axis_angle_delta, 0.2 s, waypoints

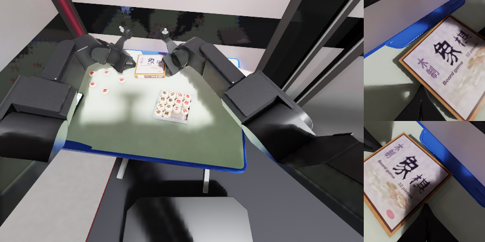R 720 77 14, 46 49 -74, 72 -70 -1, 0. L 732 212 13, 45 -48 -75, -73 -68 0, 0. Base. Camera 217 24 449, 51 0 -86, -1 -100 0

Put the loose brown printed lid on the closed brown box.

right position: -0.5 -0.5 2.5; rotation: 0.00 -0.43 0.90 1.8
left position: -0.5 -0.5 2.5; rotation: -0.68 -0.42 -0.60 1.5
base: 0.0 0.0 0.0
